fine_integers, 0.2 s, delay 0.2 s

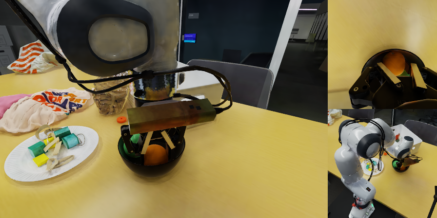R 415 -178 49, 1 0 -100, -71 70 -1, 60. Camera 170 -333 332, 78 42 -47, 48 -88 1
41468,-17813,4855,-12049,28932,-108,5985

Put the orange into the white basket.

41551,-17522,10550,-12109,28962,26,1974
